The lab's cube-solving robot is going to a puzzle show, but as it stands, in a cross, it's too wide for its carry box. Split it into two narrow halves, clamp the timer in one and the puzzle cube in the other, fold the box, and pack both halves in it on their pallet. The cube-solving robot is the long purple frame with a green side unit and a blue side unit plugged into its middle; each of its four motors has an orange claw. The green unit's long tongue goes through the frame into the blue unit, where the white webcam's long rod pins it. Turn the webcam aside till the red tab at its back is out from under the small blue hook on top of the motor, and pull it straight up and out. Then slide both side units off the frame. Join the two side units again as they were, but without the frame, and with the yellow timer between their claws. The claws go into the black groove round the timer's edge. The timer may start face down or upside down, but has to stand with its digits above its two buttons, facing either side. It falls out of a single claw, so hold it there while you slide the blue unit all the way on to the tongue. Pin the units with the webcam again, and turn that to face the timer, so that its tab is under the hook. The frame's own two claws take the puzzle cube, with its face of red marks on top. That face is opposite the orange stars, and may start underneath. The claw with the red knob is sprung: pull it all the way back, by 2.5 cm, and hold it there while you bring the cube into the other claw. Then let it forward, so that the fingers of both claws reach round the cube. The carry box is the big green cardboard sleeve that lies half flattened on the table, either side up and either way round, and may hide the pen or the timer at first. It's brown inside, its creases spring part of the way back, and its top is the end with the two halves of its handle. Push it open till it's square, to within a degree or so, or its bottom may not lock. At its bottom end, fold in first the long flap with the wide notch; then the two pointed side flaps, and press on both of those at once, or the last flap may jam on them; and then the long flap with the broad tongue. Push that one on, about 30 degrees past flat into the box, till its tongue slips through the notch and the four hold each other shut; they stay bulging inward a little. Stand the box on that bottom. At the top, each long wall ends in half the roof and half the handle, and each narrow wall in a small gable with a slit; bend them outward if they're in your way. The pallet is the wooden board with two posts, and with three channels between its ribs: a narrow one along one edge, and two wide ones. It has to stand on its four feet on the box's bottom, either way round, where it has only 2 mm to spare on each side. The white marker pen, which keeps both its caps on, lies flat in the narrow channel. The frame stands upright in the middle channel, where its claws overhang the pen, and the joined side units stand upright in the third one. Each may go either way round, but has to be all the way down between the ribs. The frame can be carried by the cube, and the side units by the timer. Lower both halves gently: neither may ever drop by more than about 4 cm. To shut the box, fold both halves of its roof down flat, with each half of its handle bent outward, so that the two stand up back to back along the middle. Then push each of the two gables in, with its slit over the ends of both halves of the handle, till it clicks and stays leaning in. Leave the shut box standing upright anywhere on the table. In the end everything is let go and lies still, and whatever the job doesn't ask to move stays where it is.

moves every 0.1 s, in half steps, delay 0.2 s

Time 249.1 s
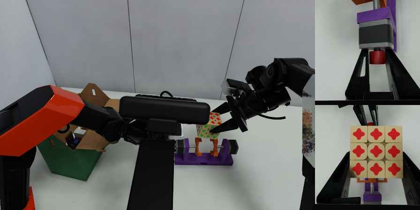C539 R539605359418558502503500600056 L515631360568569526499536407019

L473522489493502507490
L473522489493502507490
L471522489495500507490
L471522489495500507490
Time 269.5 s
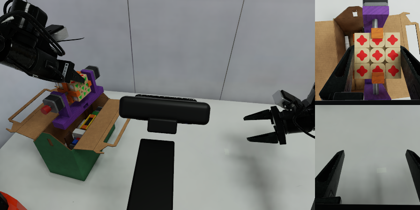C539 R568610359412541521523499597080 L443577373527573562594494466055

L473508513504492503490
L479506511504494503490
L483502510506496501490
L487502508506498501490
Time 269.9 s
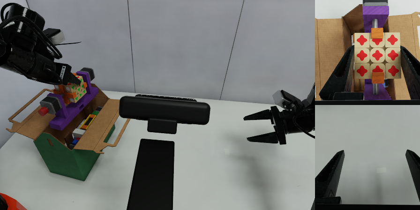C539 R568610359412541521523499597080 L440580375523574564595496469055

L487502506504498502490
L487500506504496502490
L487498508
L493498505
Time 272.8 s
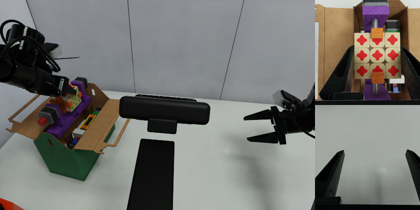C539 R568610359412541521523499597080 L434590376517574565597499476055

L500552496504500498490
L500530496
L500524496
L502522500
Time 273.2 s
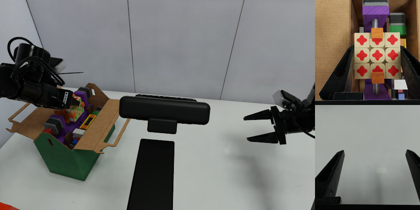C539 R568610359412541521523499597080 L434600376517574565597499476055

L502528502
L502518498
L502512500
L500508502
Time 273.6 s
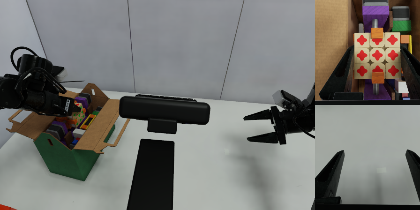C539 R568610359412541521523499597080 L434605375517574566597499476055

L500512502
L500512500
L502510500
L502510502
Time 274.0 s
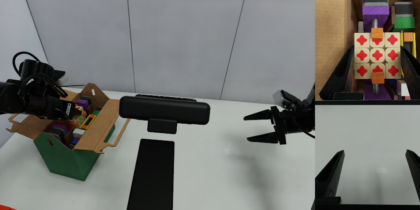C539 R568610359412541521523499597080 L434608375517573566597499476055

L502508502
hold
hold
L502494502
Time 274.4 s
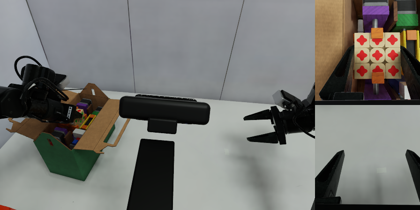C539 R568610359412541521523499597080 L434611375517573566597499476055

L502494502
L502496502
hold
hold
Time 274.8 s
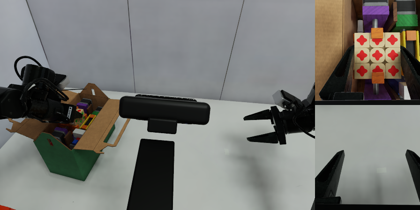C539 R568610359412541521523499597080 L434611375517573566597499476055

hold
L500508500498500498490
L500518500
L500524500496502498490
L500526498
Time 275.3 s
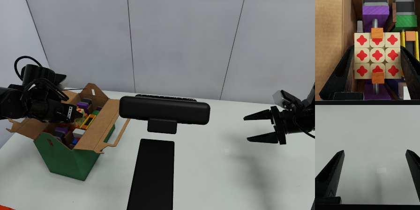C539 R568610359412541521523499597080 L434611375518573566597498476055

L500526500
L498526500498500498490
L496520500
L496512500498502500490
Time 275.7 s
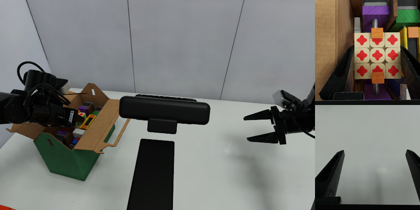C539 R568610359412541521523499597080 L435615375519573566597497475055

L496508502
L494510503498502502490
L496512500498498504490
L500516498497492504490
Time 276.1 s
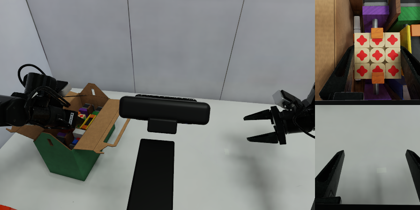C539 R568610359412541521523499597080 L434616375520573565596497474055

L502518498496496502490
L504516498
L500508500
L500502498
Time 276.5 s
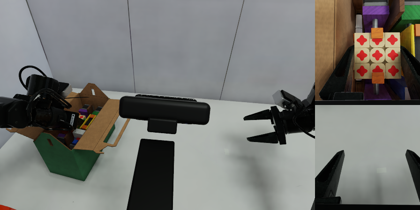C539 R568610359412541521523499597080 L434618375517573566597499476055

hold
hold
hold
hold
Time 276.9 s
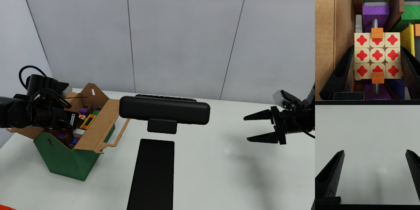C539 R568610359412541521523499597080 L434618375517573566597498476055

R471502495515496494500
R441502491529494489500
R444494487525492491500
R443488481529490489492 L500502500498502500514
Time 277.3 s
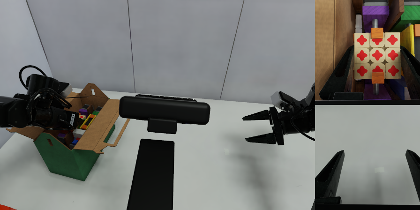C539 R566612360412542523523495597080 L434618375517573566597498476055

R438498487531494486492 L500502500498502500508
R444500485523492489495 L500502500498500500506
R444492483529490490495 L495512493
R438498487533492488500 L495514491
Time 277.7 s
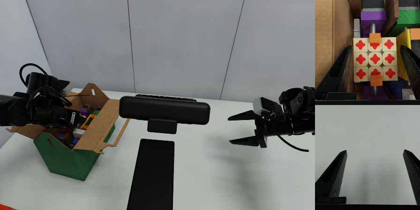C539 R554611358415545527517476596073 L435616376519572567597498474063

R448502484523492491500 L495514493
R448494482525492491495 L494488485
R438498489531494488500 L491460479
R444496487525492491500 L492462483
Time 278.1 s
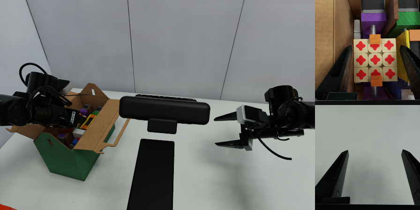C539 R544611357416545531511459590068 L435616376519572566597498474063

R446496484525492491500 L492458485
R438498489531492488500 L491454479
R448496484523490493500 L492464485
R448496486523492491492 L487476493500498496493
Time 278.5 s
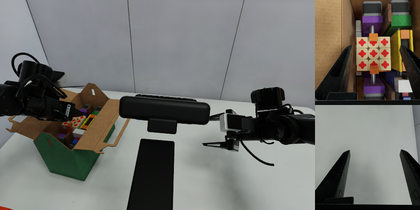C539 R534611356419546537505442582064 L434606374519573566597498475063

R439498491531494488492 L481490496497498492493
R446496486523492493495 L481498496496496497500
R448498486523492491495 L471502511501494488489
R439498491531492488500 L459506525503494475489
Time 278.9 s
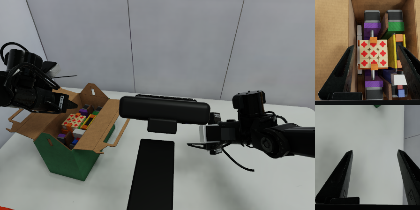C539 R523610355420544541497429570057 L433599374521570568597495475056

R446498486523490493500 L460510521500492482494
R448502488521492491500 L455516526498492480500
R441504493529494487500 L452512536501492472500
R444502489521492491500 L451516532498490480500
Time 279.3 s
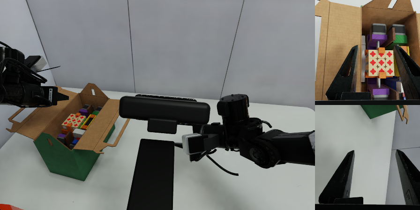C539 R513609353421541545489418556053 L427596378530563572595483476046

R450502490519494494492 L453518532496492480500
R449500494525494491492 L450510538499492474500
R442500489523492491495 L441510543501490474500
R444502491523492491495 L443516543499492474500
